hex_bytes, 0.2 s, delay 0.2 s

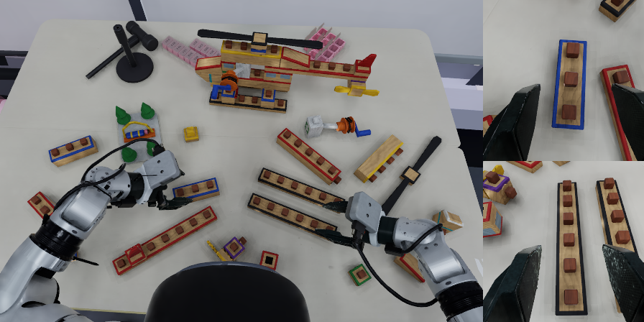R 161 628 165, -79 52 32, 39 3 92, 48. L -116 628 230, 67 70 24, 34 -1 -94, 57. Camera 700, 0 91 42, 100 0 0

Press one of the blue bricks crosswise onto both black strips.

8008008008008008006638068038437BE7E4820515
